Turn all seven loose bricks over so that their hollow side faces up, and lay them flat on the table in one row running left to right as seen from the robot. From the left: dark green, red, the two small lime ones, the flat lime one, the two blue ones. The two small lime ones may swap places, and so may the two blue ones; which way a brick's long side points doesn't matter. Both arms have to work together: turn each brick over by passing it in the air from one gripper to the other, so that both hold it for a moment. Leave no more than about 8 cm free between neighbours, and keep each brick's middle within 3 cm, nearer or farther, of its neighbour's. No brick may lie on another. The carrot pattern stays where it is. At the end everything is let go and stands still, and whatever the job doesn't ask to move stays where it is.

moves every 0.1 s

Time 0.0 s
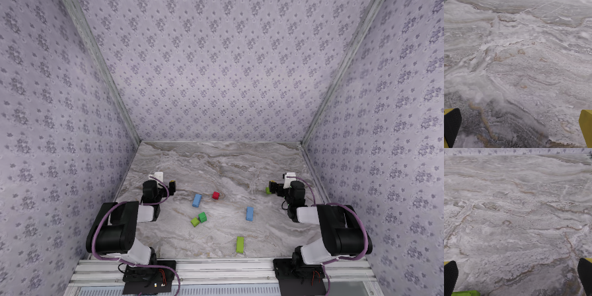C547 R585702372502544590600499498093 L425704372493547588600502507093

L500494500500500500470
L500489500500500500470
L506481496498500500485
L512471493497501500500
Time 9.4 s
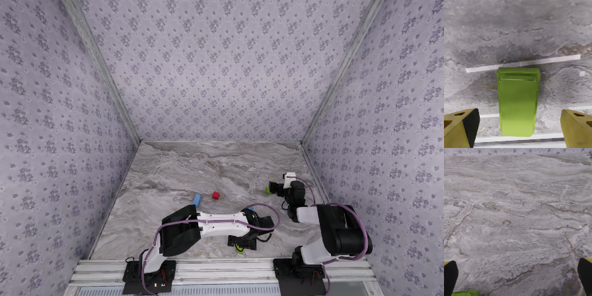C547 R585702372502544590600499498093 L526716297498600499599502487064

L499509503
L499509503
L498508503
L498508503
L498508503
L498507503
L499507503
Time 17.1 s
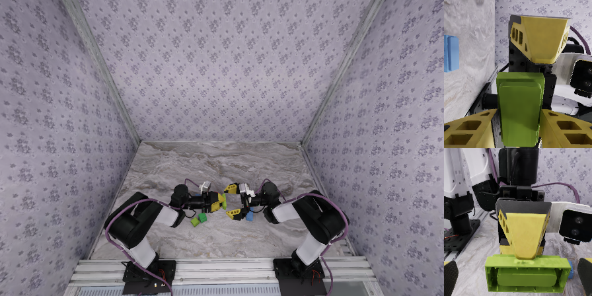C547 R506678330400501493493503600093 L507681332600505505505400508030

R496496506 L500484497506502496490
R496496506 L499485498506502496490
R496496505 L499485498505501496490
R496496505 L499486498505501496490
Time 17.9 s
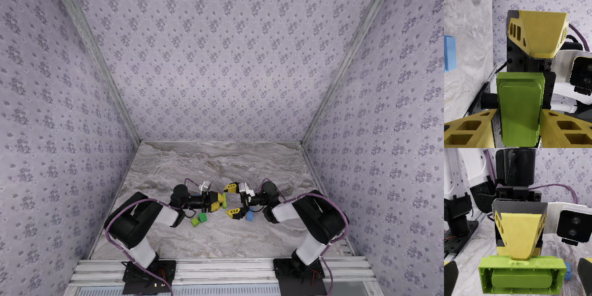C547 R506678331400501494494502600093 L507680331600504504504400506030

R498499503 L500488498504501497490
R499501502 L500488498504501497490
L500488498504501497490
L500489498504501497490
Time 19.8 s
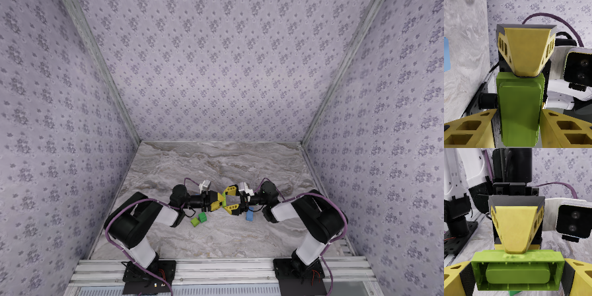C547 R505678332400501494494503600063 L507678331600502504502400504030

R500500501500501500491 L500496499
R500500501500501500491 L500496499
L500496499
L500496499
L500496499
L500496499
L501496499
L501497499
L501497499
L501497499
L501497499
L501497499
L501497499
L500497499
L500497500
L500497500
L501497499
L501497499
L500498500
L500498500
L500498500
L501498499
L500497500
L500498500
L500498500
L501498499
L501498499
L500497500501500500540
R501500501 L500497500501500500540
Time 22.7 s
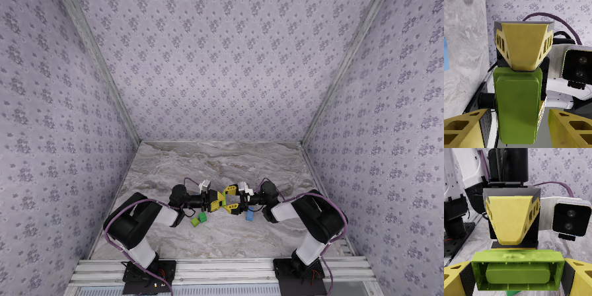C547 R505678333400501497497503600063 L507677331600501503501400502056

R501500498 L500499500501500500535
R501499494501496500490 L501504501499500501512
R500498492502495500490 L501506502498499501506
R500498491502495500490 L501506502
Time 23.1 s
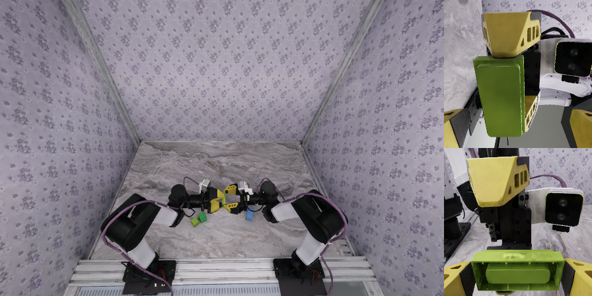C547 R505678334400502500500504600063 L507676331600500503500400501079

R501497491502495500490 L501506503
R501496491502495501490 L501506503
R504495491503494501490 L496506503
R507495491503494501490 L492506503
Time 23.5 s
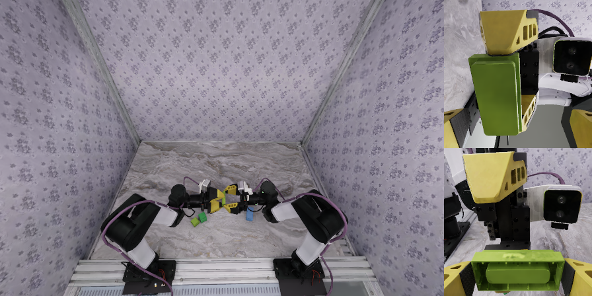C547 R505679334400502500501505600063 L507676330600500502500400501079

R511496488503494497490 L485508502498500506500
R514498486503493493490 L479510503499500510500
R516501482503492486490 L476514504499501517500
R515508479501491479490 L477522504497503524500
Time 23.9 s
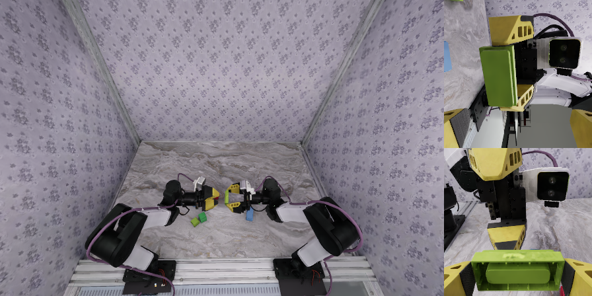C547 R509678334401511503504501600063 L501672332600506504506400495079

R513514476499490475490 L478530507495503529500
R512518474497491473490 L477538505493504533500
R512526471495492471490 L474545503491504536500
R511528468494493471490 L471545502492504539500
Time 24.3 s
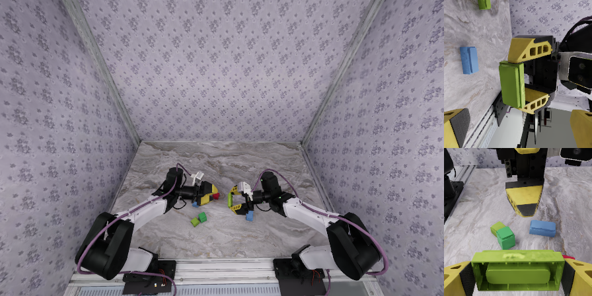C547 R512682332407538502502500600063 L497674336597525503526404492079

R509524466495493472490 L468545503493504541500
R508519467497494473490 L467549502492505542500
R508514471498495474490 L466554498491505542500
R507511474499495475490 L466553493490505540500
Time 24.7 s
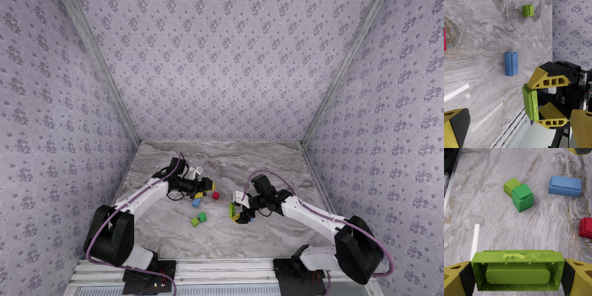C547 R515691324424565499499501600063 L491680342584555503555417488079

R507509475499496476490 L466548493490505538500
R507509476498497476490 L468542496492504537500
R507511477498497476490 L469539498492505536500
R506512478497498476490 L469538498492504536500
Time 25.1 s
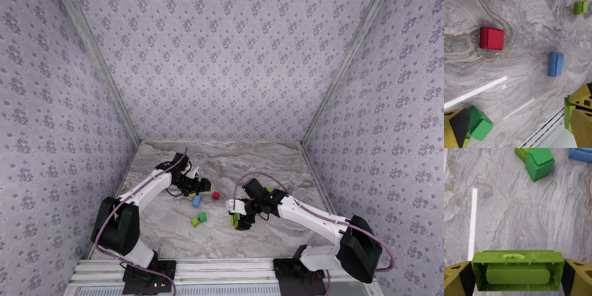C547 R517694318445584499496498600063 L484688346563577504577437487079

R506515478496500475490 L470536498492505535500
R507515478495502475490 L470536497492505536500
R507513480495503475490 L470533496493505536500
R507511481495504475490 L471531496493505536500
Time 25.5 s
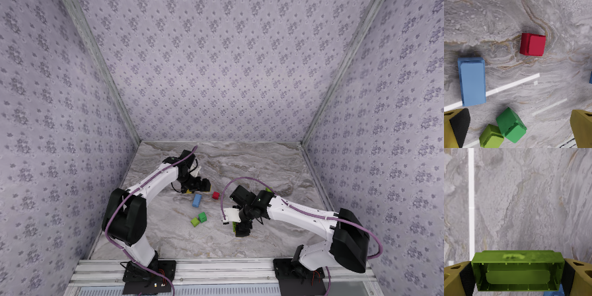C547 R519700313471596500493497600063 L479694350540592504591461484079

R506514483495504474490 L472533494493504536500
R506517483495504474490 L472535493493504537500
R507522485495504477490 L474539491492503533500
R507524486495504481490 L475540491492502530500
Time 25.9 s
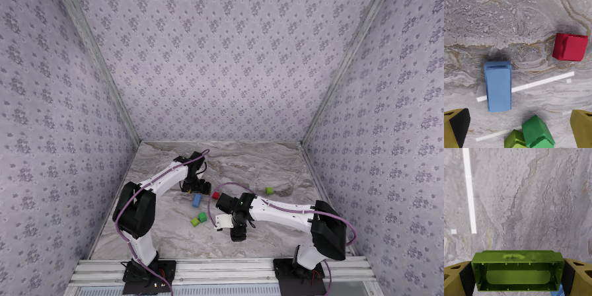C547 R519705311493600502492498600063 L476700351518598504596483480079

R506524489495505489490 L478539491492500522500
R502521490495504495490 L481536490493499517500
R499515491495504499490 L485530490493499512500
R498517490495503500490 L487531488492500511500
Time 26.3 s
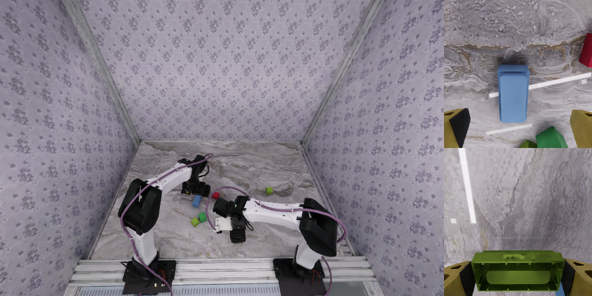C547 R521710310503600503494497600063 L474706352507600503598494480079

R498518489494503500490 L488531487492500509500
R498518489494502500490 L488531486492500509500
R497515489494502501490 L488528485492500509500
R497514489494502501490 L489526486492500509500
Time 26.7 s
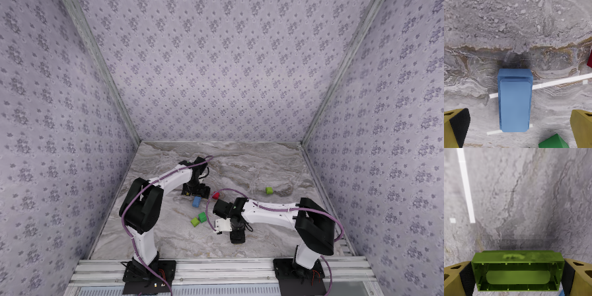C547 R521713311504600503495497600063 L473709352506600503598495481079

R497515488493502501490 L489527487491500509500
R497515488493502501490 L489528486491500509500
R498514488493502501490 L488528485491500509500
R498513488493502501490 L488526484491500509500
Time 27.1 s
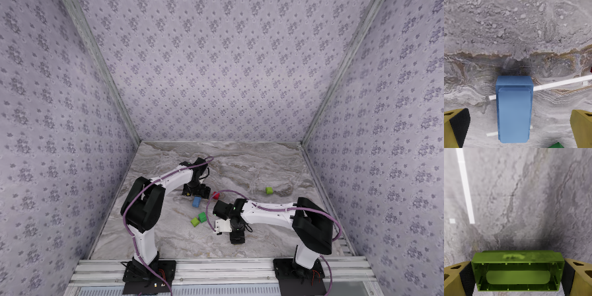C547 R521716311504600503494497600063 L474712353507600504598494481079

R498511488493502501490 L488523484491500509500
R498510488493502501490 L488522484491500509500
R498508487493502501490 L488521483491500509500
R499508487493502501490 L487521483491500509500
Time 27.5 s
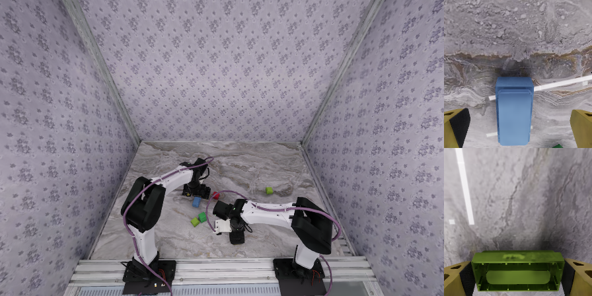C547 R521717311504600504494497600063 L474712353507600504598494481079

R499507487493502500490 L487521483490500509500
R499507487493502500490 L488520483490500509500
R499507487493502500490 L488520483491500509500
R499507487493502500490 L488520484491500509500
R499507487493502500490 L488519484491500509500
R499507487493502500490 L488519483491500509500
R499507487493502500490 L488520483491500509500
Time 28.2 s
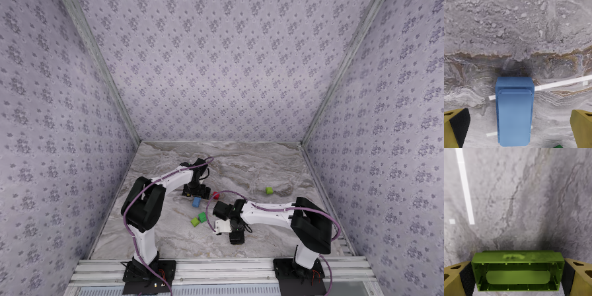C547 R521717311504600503495497600063 L474713353506600504598494481079

R499506488493502501490 L488519484491501509500
R499505489494502501490 L488519483491501509500
R499505489494501501490 L488519483491501509500
R499505490494501501490 L488519483491501509500
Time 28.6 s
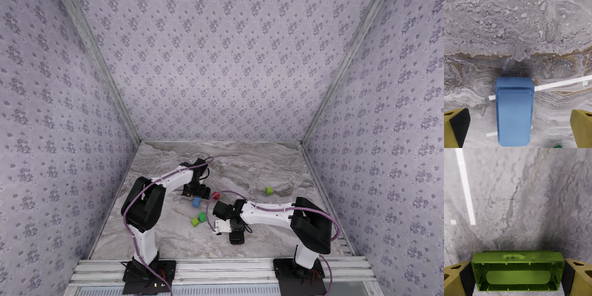C547 R521717311504600503496497600063 L474713353506600504598494481079

R499505490494500501490 L488520483491501509500
R499505490494500501490 L488520483491501509500
R499505490494500500490 L489517485492500508500
R499505490494500500490 L490513487493500507500
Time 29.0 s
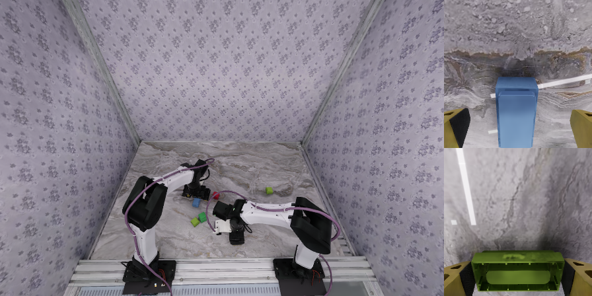C547 R521717310504600503496497600063 L473714352505600503598496481079

R499505490494500500490 L490512488493500507500
R499505490494500500490 L491512488493500507500
R499505490494500500490 L491512488493500507500
R499505490494500501490 L491511488493500506500
R499505490494500500490 L491511488493500506500
R499505490494500500490 L491511488493500506500
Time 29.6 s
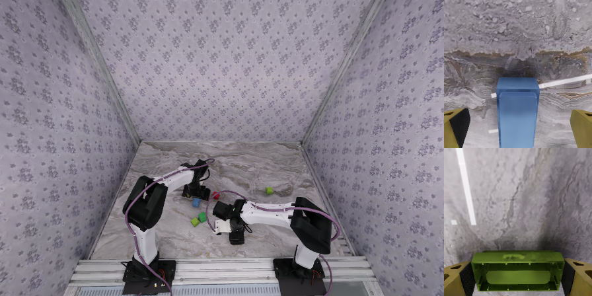C547 R521717310504600503496497600063 L473715352504600502598496481079

R499502490494500500531 L491513486493501506493
R499498490494500501531 L490516484493502506493
R499497491495500501520 L490517483493502506486
R499495493496500501500 L490517483494503506486
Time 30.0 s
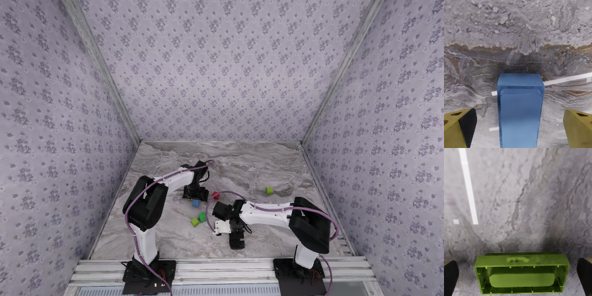C547 R521718310504600501496499600092 L472716351503600501598497481068

R500495493496500501500 L492514487495503506486
R500496493496500501500 L492512489495503505486
R500496493496500501500 L493510490496503505486
R500496493496500501500 L492510490495502505486
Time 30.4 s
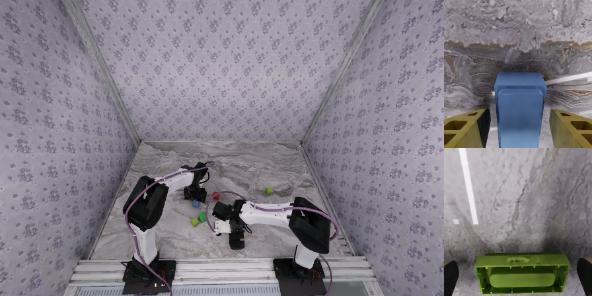C547 R521718310504600501496499600092 L472717350503600501598497480044

R500493493496500501500 L492510489495502505486
R499491493496500501500 L492509490495502505486
R499482496497500504500 L492509490495502505486
R497473498498500507500 L492509490495502505490
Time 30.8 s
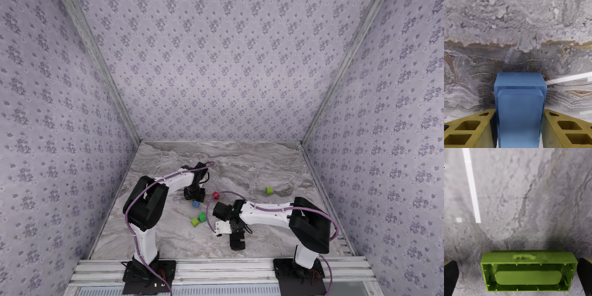C547 R522717308505600499496501600092 L472718350503600501598497480031

R495465501498500514500 L492509490495502505491
R494460504499500519500 L492509490495502505493
R494463507498499522500 L492503490495502505490
R497471506498498522500 L492497490495502505490
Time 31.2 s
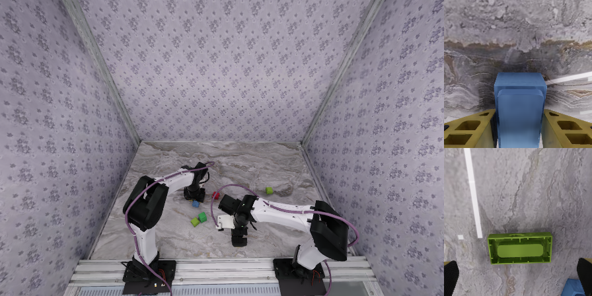C547 R521708310489599499499501600092 L472718350503600501598497479031

R496478506498496522500 L495488490495501501490
R492479508499496524500 L497479489495500497490
R487478511500495526500 L502470488494499488490
R485476513501495527500 L508462489495498480490
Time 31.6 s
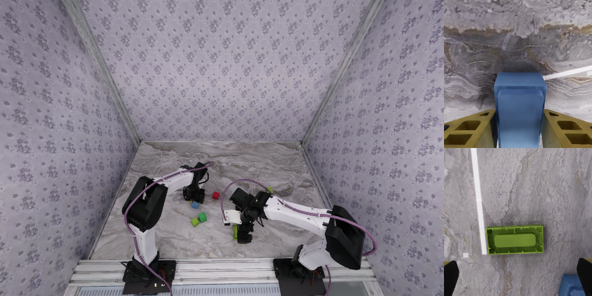C547 R523704312473596496501505600092 L472715347506600497597493479031

R484475513502495528500 L515457491496496474490
R484474513503495528500 L519458489496496471490
R484473513503494529500 L525463484495497470490
R484471514504494529500 L527468480494497469490
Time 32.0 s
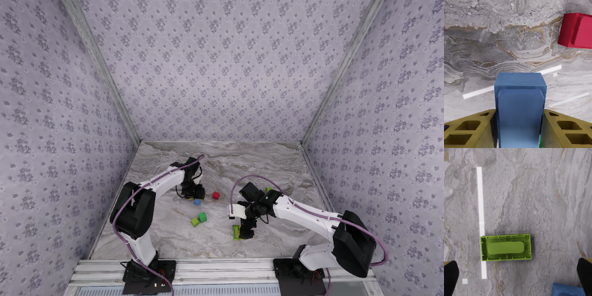C547 R522701316455589495502507600092 L476706346530595496594469483031

R484470514504494530500 L530469481495497469490
R484469514505494530500 L532467486496496467490
R484468514506494530500 L533465490497495466490
R485467514506494530500 L533463492498494466490
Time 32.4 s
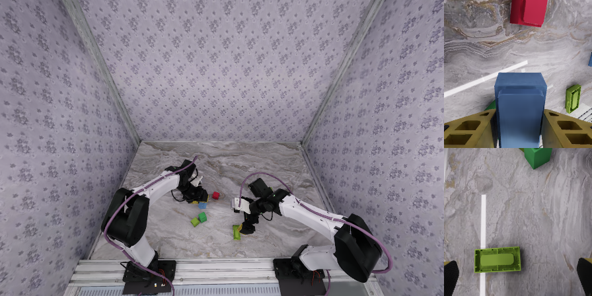C547 R521697320437577494501509600092 L484701340554584493583446488031

R485465514507494530500 L533462493498494466490
R486464514507495530500 L534460493498495465490
R487463514508495531500 L534458495499495464490
R488462513508495531500 L534457495499495464490
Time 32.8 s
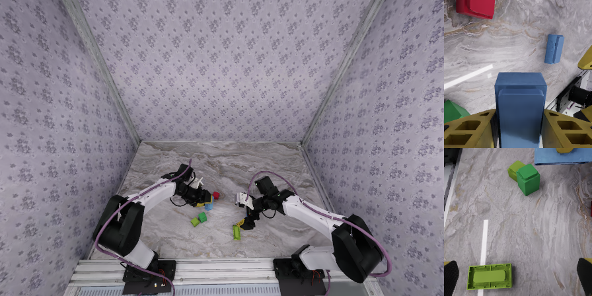C547 R520694323422562494501510600092 L491695336575566495566425496031

R489461514508495531500 L534455495499496464490
R489460514508495530500 L534452496500496464490
R490461514507496530500 L533452495501498464490
R491464514506496529500 L531452495502498463490
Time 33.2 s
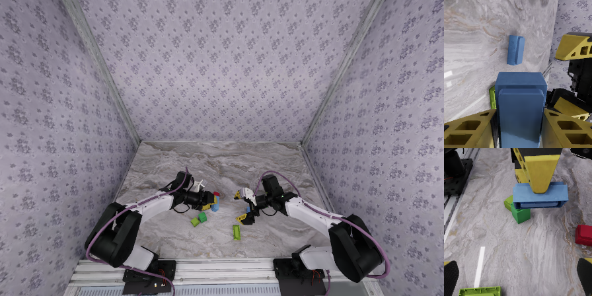C547 R518688328410543496499508600092 L499691333590543499543410505031

R493467514505496528500 L526452498503498463490
R494467514506496528500 L523450500505498463490
R495466512507496528500 L519452501506499466490
R496466510508497528500 L516459499505500470490
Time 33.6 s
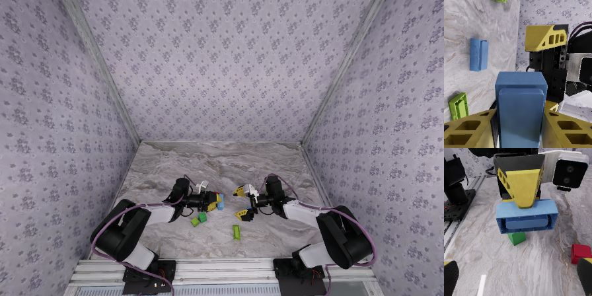C547 R517686331403525497500511599092 L504686333598522505521403508031

R493465508510497525500 L511464497506502477490
R490464506511497523500 L506465497508502483490
R485465503512497517500 L503467498509502488490
R483468500512497513500 L501476497507502492490
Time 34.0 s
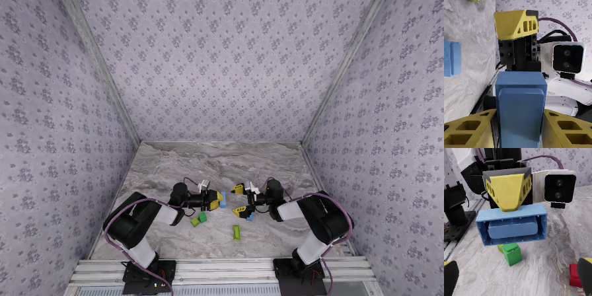C547 R513683334400507497498512599092 L506680334600505506505400506031

R486471497512497509500 L501485496505503495490
R488479501510500506500 L501489496504503496490
R489483505509501505500 L501491496503503497490
R488484507509502504500 L501492496503502498490
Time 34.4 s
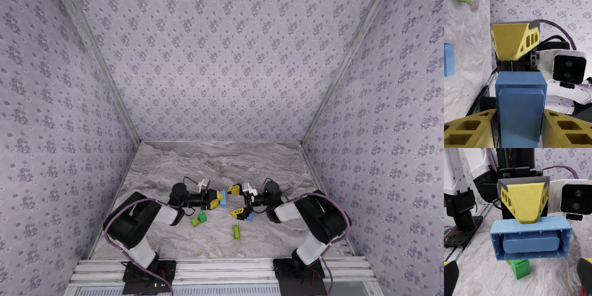C547 R510681331400504493493510599092 L506679334600503506503400505031

R491485509508503504500 L501494496502502498490
R491485509508503504500 L501494497502502498490
R491486508508503504500 L501494496502502498490
R491486508508503504500 L501494496503502498490
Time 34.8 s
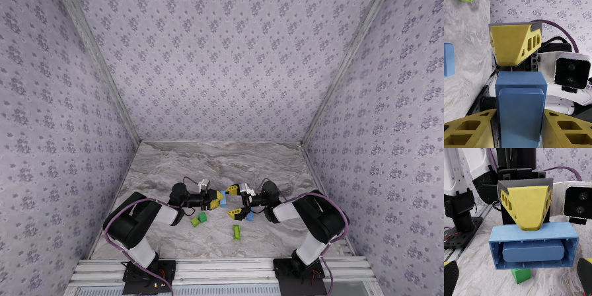C547 R507681331400504493493509599092 L506679334600503506503400505031

R492486507508503504500 L501494497503502498490
R493485507508503504500 L501493497503502498490
R495485508508503504500 L501493497503502498490
R496485508508503504500 L501493497503502498490
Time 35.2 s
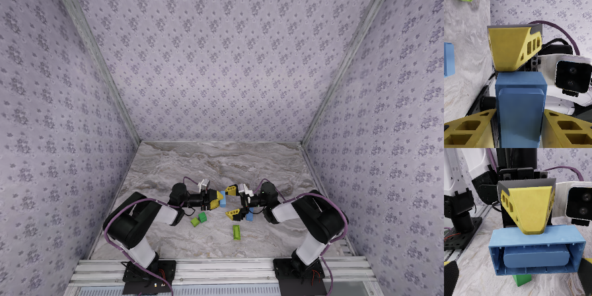C547 R506681330400504493494509599092 L506679334600503506503400505031

R497485508508502504500 L501493497503502498490
R497485508508502504500 L501493497503502498490
R497485508508502504500 L501494497503502498490
R497485508508502504500 L501494497502502498490
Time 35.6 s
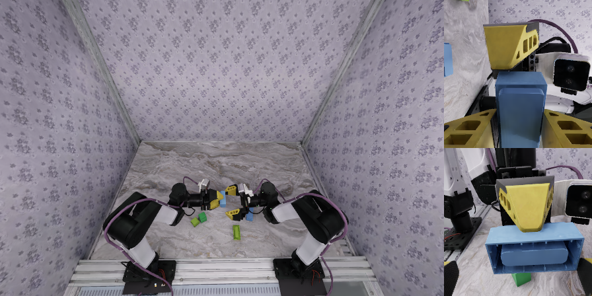C547 R506681330400504494494509599092 L506678333600503505502400504031

R497485508508502504500 L501496498
R497485508508502504500 L501498499
R497485508508502504500 L500499499
R498487506507502504500
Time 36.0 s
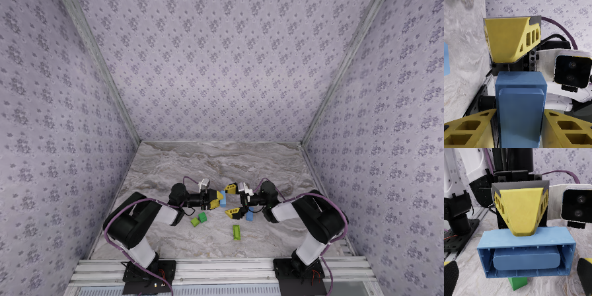C547 R505679332400503495495506600092 L506677333600501505501400502031

R499491504505501503500
R500495502503501502500
R500497501
R500498501
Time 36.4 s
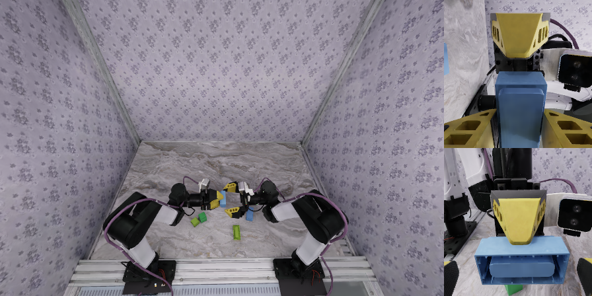C547 R505678332400501495495503600092 L506677333600501504501400502031

hold
hold
hold
hold
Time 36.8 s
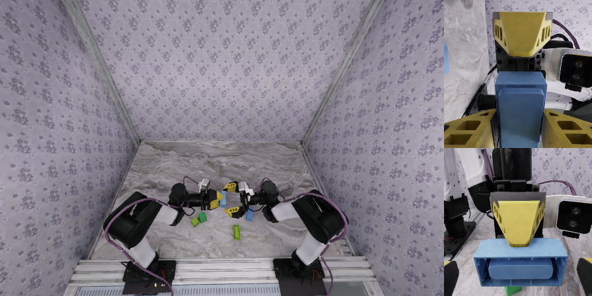C547 R505677332400501496496502600092 L506677333600501504501400503031

hold
hold
hold
R500501500500500499461
